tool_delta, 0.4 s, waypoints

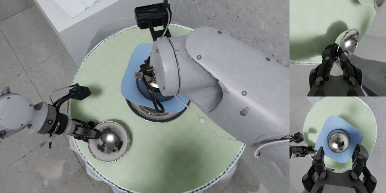R 41 487 260, -11 88 46, 97 -1 23, 93. L -146 676 126, 66 74 -9, 69 -65 -33, 2. Camera 715, 0 94 34, 100 0 0

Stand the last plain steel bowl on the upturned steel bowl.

R500500500500500500501 L504515484499501501498
